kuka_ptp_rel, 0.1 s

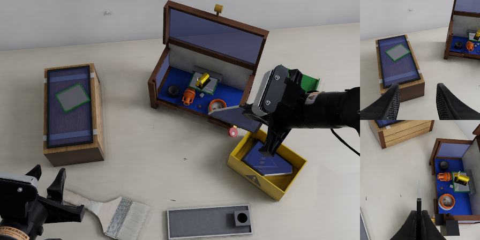R joints 9 82 -71 37 56 -66, 335 -142 280, 42 57 -71, 86 -51 10, 4. L joints -15 45 -35 0 24 0, 258 227 282, 86 -23 -46, -28 -96 -2, 38. Camera 4 33 950, 44 -6 -89, -13 -99 0

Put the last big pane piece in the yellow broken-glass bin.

R: PTP_REL {A1 0.56, A2 -3.64, A3 4.53, A4 -0.12, A5 -2.83, A6 -0.38}
R: GRIP(0.0)
